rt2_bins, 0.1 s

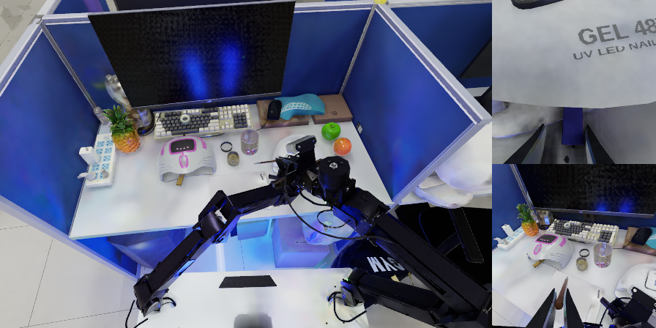R 298 -83 317, 77 56 -30, 54 -83 -16, 6. L 442 -180 15, 77 -22 -59, -27 -96 0, 35. Camera -103 26 886, 57 -2 -82, -3 -100 0

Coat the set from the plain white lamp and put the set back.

0 128 128 128 128 128 128 255 120 133 131 128 127 128 134
